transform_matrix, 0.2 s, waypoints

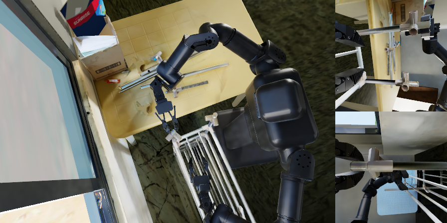R 469 -6 252, -18 96 -20, -98 -18 3, 23. L 365 133 98, -4 -98 -19, -100 4 0, 50. Camera 525 188 1382, -4 -25 -97, -98 17 0
right matrix: 0.009 -0.983 -0.181 0.469 -0.197 -0.179 0.964 -0.006 -0.980 0.026 -0.195 0.252; gripper: 0.023
left matrix: -0.006 -0.999 -0.044 0.365 -0.185 0.045 -0.982 0.133 0.983 0.002 -0.185 0.098; gripper: 0.050

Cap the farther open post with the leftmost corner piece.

right matrix: 0.010 -0.982 -0.187 0.470 -0.194 -0.185 0.963 -0.005 -0.981 0.026 -0.192 0.253; gripper: 0.000
left matrix: -0.006 -0.999 -0.044 0.365 -0.185 0.044 -0.982 0.133 0.983 0.002 -0.185 0.098
